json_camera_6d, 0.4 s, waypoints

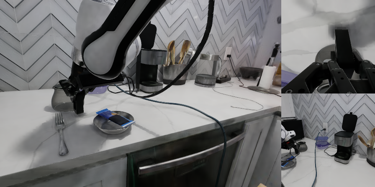R -236 15 552, -41 70 58, -69 17 -70, 28. Camera 269, 5 -95 -31
{"arm": {"position": [-0.236, 0.015, 0.552], "rotation": [0.593, 0.691, -0.413, -0.690, 0.173, -0.702], "gripper": 0.028}}

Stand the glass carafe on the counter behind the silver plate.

{"arm": {"position": [-0.233, 0.015, 0.551], "rotation": [0.596, 0.689, -0.412, -0.692, 0.181, -0.699], "gripper": 0.000}}
